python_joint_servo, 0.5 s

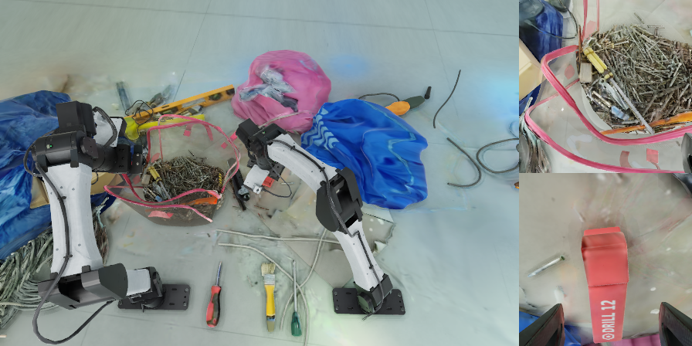R joints 41 133 124 -72 13 -112, 391 -16 91, 26 -7 -96, 45 89 5, 63. L joints 14 76 98 -83 7 12, 275 358 307, 49 0 -87, 0 -100 1, 98. Camera -151 0 956, 52 1 -85, 2 -100 0
right.servo_j([0.722, 2.329, 2.157, -1.252, 0.231, -1.958])
right.gripper.move(0.063)
left.servo_j([0.241, 1.330, 1.705, -1.445, 0.119, 0.207])
left.gripper.move(0.098)

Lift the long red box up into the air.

right.servo_j([0.702, 2.349, 2.046, -1.113, 0.230, -1.966])
right.gripper.move(0.064)
